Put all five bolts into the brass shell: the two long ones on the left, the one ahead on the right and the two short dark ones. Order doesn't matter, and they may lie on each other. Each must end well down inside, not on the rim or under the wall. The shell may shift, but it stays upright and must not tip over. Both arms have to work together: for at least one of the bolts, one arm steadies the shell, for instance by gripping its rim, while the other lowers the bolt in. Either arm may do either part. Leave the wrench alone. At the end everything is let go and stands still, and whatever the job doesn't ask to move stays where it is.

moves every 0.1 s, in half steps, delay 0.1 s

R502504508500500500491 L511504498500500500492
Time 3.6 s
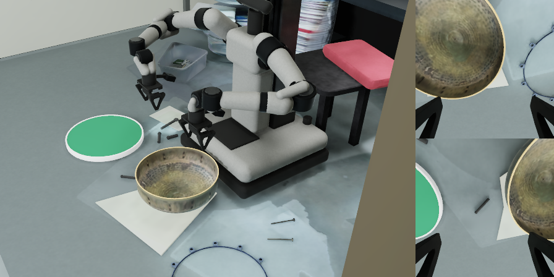C534 R437740659501600499554499416089e455682742 L484738588498600502559502419089e568682574

R504504515500500500491 L519504493500500500492
R514514541499500497477 L550516483501500498477
R516520559499498497483e528450538 L571524473501500498483e556444514
R518532587503498495477e537438545 L602536463499500494477e568426524
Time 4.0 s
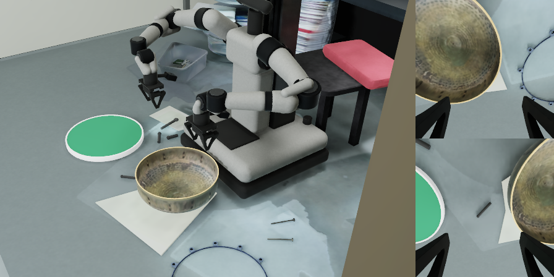C534 R438742664502600499554498416067e458679745 L490740587499600504558504419067e573678575

R519534604506500494488 L619538460499500494488
R520534613507500493489 L624534456500500493489
R525540616508500491500 L631542456502500489500
R528542616509498490500 L631544460502502489500
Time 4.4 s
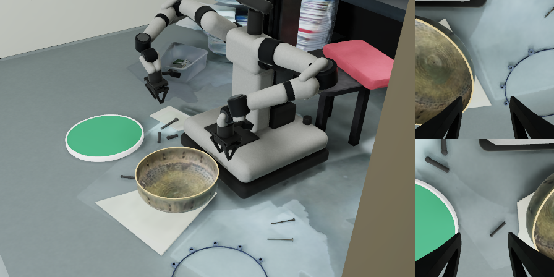C534 R442749685507600503554499416047e466667754 L512748580502600505558503419046e585664581

R528540616508498488500 L630542465502502489500
R529540611507500490500 L627540465502502489500
R527536607506500492500 L624538463503502492500
R523530591504498493500 L607534466
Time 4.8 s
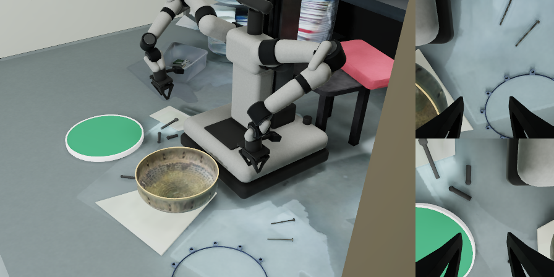C534 R447757708513599509555500417045e473657756 L537756573509599507556501417045e589653587

R520526578503500495500 L594530467499498497500
R514520558502500497500 L571522470499500497500
R512516547 L557518476
R505512528 L534512485
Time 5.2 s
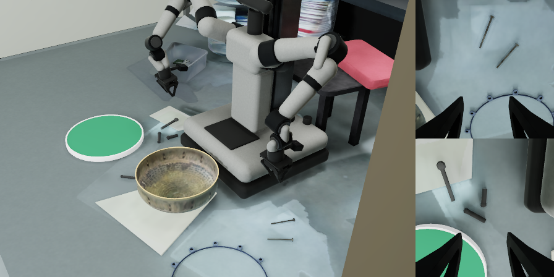C534 R451762723517598512556500417045e477652757 L555762568511599509556501417045e590649591

R504508519e508506506 L526508491
R498504506e504510508 L508502491
R491498492 L502500494
R487494484 L498500496e507506500
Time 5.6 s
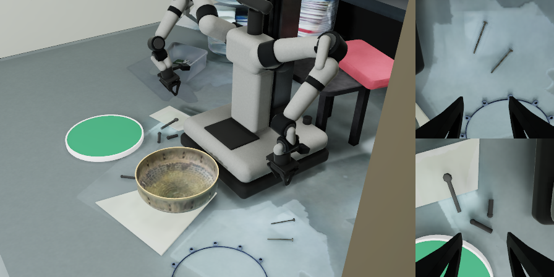C534 R453764728518597513555501416045e478652757 L560763567512599509556501417045e590648591

R495498489 L498500496
R497498491 L493500493
R497498491 L487498494
R497500493 L496500499
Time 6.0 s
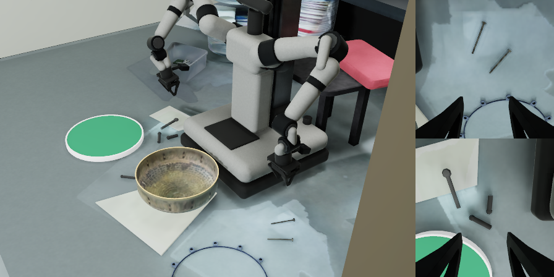C534 R452764727517598512555501417045e478652757 L560763566511599508556500417045e591649592

R498500496
hold
hold
hold
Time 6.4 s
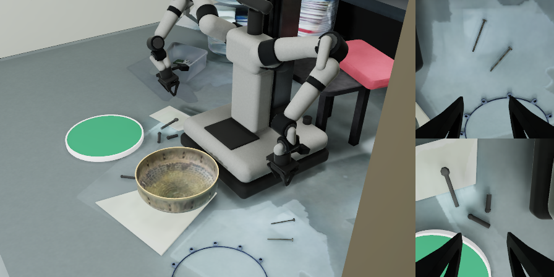C534 R452763727517598512555500417045e478652757 L559763566511599508556501417045e591649591

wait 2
R497508498501508498494 L502508497499490497486
R492516497500514500494 L503518495498482499486
R485530497503530502500 L504532491498462499492
R482542498505546503500 L505544486496444499500
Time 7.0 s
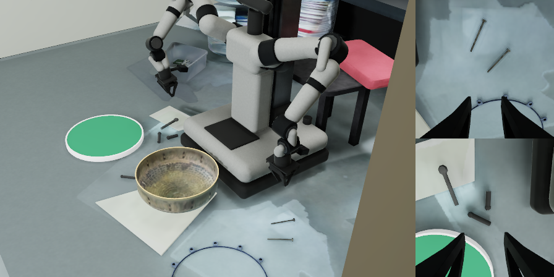C534 R450765725517598510550500413039e477654757 L560765565511599508563499423030e591650591

R481550497506562506500 L506552484494428498500
R481552497506570506500 L505552486496418499500
R486550500507574504500 L507548486494414498500
R483548500507576504500 L506544484494416498500
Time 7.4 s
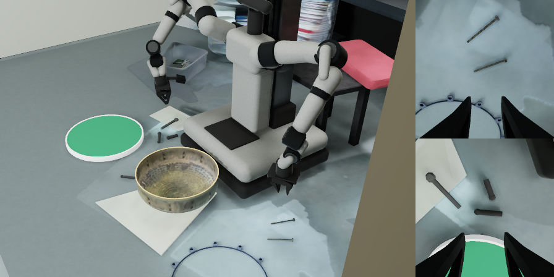C534 R445774723515599504508503400039e475658757 L560774562507599509593497464030e590654588

R486546500507576504500 L506542487495416497500
R487546501507576504500 L507542486493414496500
R491546499507576504500 L508542488495414497500
R493546500508576503500 L508542488494416498500
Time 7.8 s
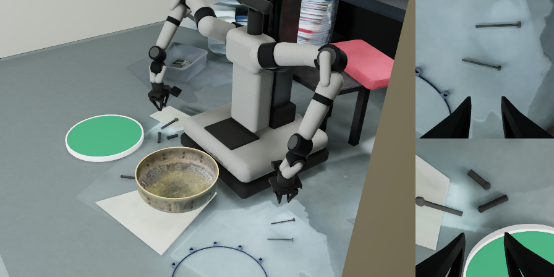C534 R440782722510600499455504411039e473661757 L561783560503600508597496524030e590658587

R495546497506576502500 L508544488494416498500
R494548494505576503500 L507544490494416498500
R492552490503574507500 L505548489494416498500
R493554493502572504500 L505550489495416497500
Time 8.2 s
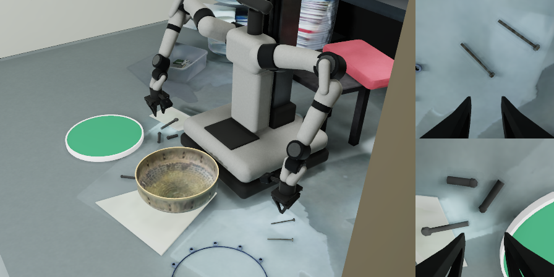C534 R436790721504600499415503447039e471668757 L562791557500600504566497575030e590663585

R493556496503564502500 L506552492495422497500
R495556497503558502500 L504552493497430498500
R494554491501538503500 L504554493497450498500
R499556494500522500500 L504554491497466498500
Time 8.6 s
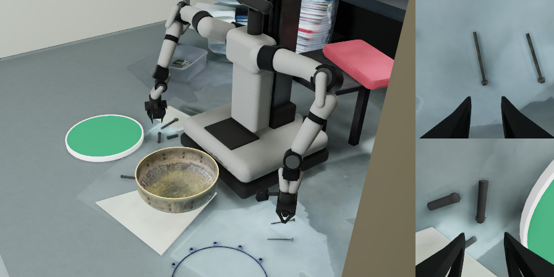C534 R433800720499600500401499487039e467679755 L563801555500600502520499598030e588672582

R504546501501510498500 L504544498498484499500
R508532503 L503534502
R508516503 L504518501
R505506503 L503506495
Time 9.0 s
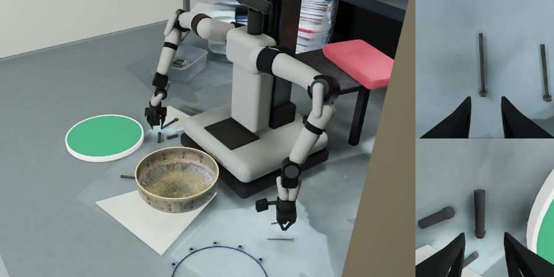C534 R433808719500600500400500494039e465686754 L563808555500600501509499600030e587680581

R502502504 L503500495
R502502504 L503500495
R502502504 L504500493
R504502505 L503500495
R504502505 L504500498
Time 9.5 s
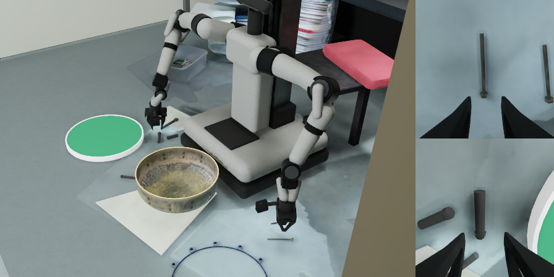C534 R433808719499600500400499494039e465686754 L563809555500600501509499600030e586680581

R503502502
R502502504
hold
hold
hold
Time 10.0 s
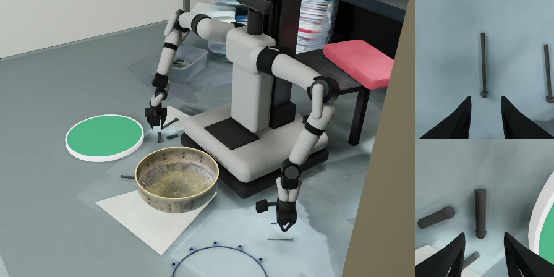C534 R433808720500600500400500494039e465687754 L563809555500600501509499600030e586680581

hold
R502512504
R502526508499502497500
R504544508
R505556503498502499500
R508552498
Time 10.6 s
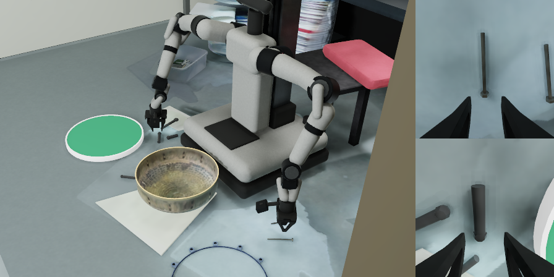C534 R433814722500600501400500496039e465690753 L563809555500600500509499600030e586680581

R508544496
R500528493
R497518493
R497508493499500502460
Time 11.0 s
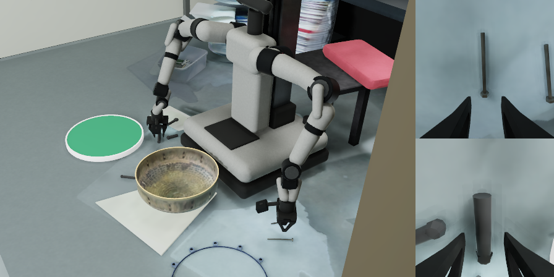C534 R434821723501600501400501497039e465697752 L563809555500600500509499600030e586680581

R496502495499500502460
R496500495499498502475
R498500496500498500485
R499500497500500500485
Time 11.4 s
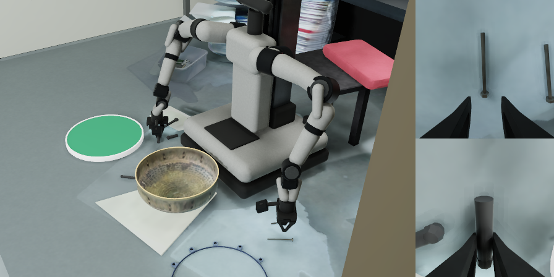C534 R434822722501600501400501496015e465698752 L563809555500600500509499600030e586680581

R499500497500500500485
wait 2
R501486496
R501470498
R501434484497492501490
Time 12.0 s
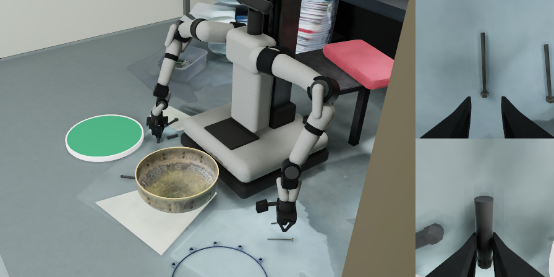C534 R434821721500600500400500496015e465696752 L563809555500600500509499600030e586680581

R501406484500488500490
R505386457502472501490
R509380433502458501490
R519390407499444502490
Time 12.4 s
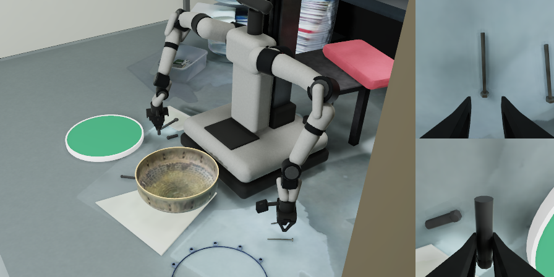C534 R436804714501600500402501482015e465684754 L563809555500600500509499600030e586680581

R522402396499440502490
R528422386502434501490
R531434376502430501490
R538448362498426499490
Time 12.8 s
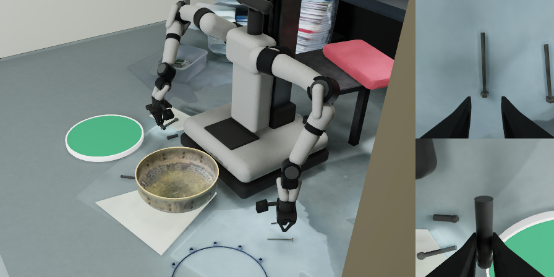C534 R440786694499600501419500441015e465678753 L563809555500600500509499600030e586680581

R541454357497424498490
R540466358498424499490
R541474357498422499490e457540425
R538488357500426500490e456548408
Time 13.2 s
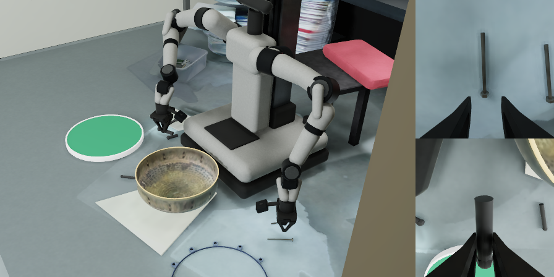C534 R448779666501600500460500408015e459685744 L563809555500600500509500600030e586680581

R532490355499428502490
R537502352497434501490
R540512355500440500490
R537530373500452500490
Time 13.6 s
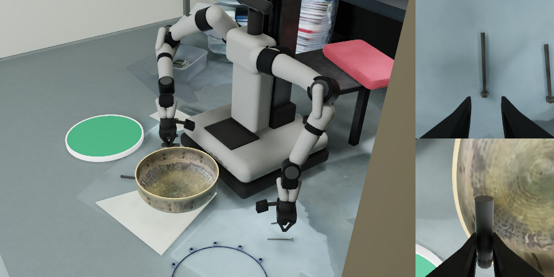C534 R455779639501600501507501400015e453696725 L563809555500600500509500600030e586680581

R533538387497460501490
R525548423500474500490
R521554451501484498490
R511542476500494500490
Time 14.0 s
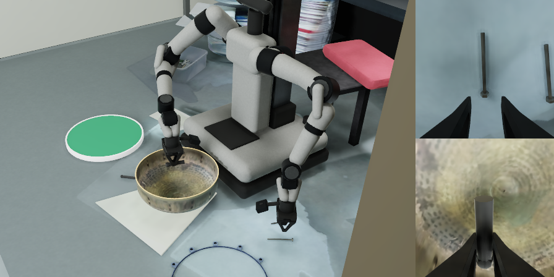C534 R460787620500600501531501405015e453706706 L563809555500600500509500600030e586680581

R505528489
R502512497
R501506498
hold
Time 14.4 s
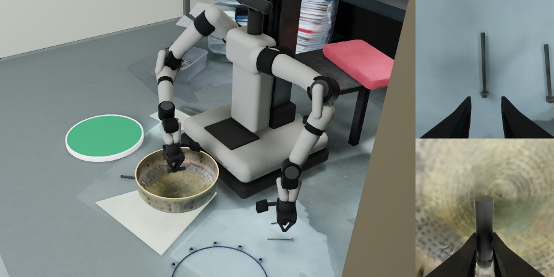C534 R460792618500600501532501405015e454709702 L563809555500600500509500600030e586680581

hold
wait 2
R500514500 L499514497
R500526500 L498528496
R502556501 L498548499500498500500
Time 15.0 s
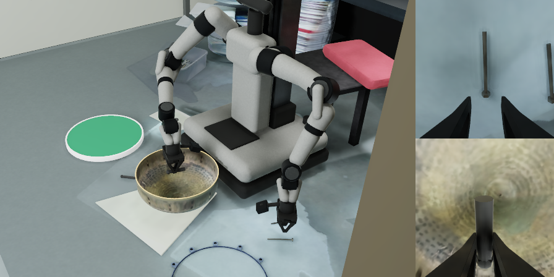C534 R460794618500600500532500405015e455710702 L564810554501600500509500600030e586682580

R504578501 L494562506
R509584501 L493558507
R510578499 L493548510
R508560496 L494532506
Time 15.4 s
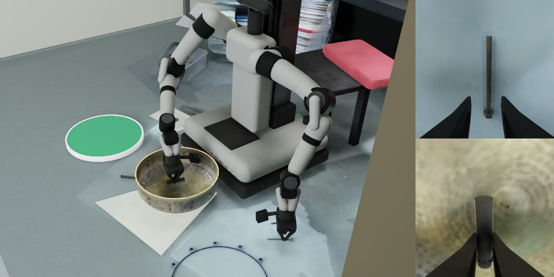C534 R459808618499600501532501405015e458716698 L564820553501600500508500600030e585691580

R508548496 L496520502
R503528495 L494510501502500501470
R503518495 L494504501502500501470
R502508497498498499514 L494502501502500501483
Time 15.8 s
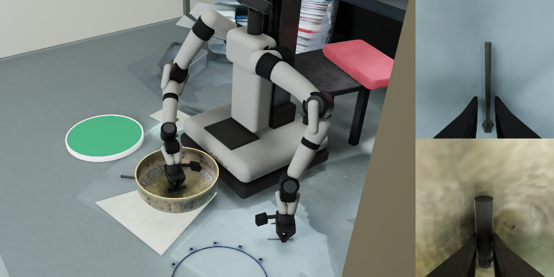C534 R460817618500600501532501405015e461720695 L564823553501600500507500600011e584694580

R501504498499500497513 L498502503
R500488500500500500511 L495488504
R500474500 L495476504
R501442503500500500513 L482444509500508500497
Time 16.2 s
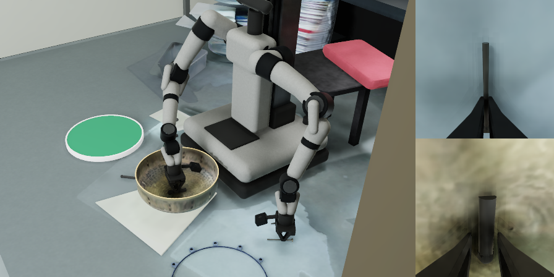C534 R461817617500600500533500405026e461720695 L563823554500600500508500600004e584693580

R494418513502500501513 L474418509498514499497
R487394530502498501510 L448400516497536501497
R484380545 L429394520497556501497
R479384570503498502500 L413402533497570501497
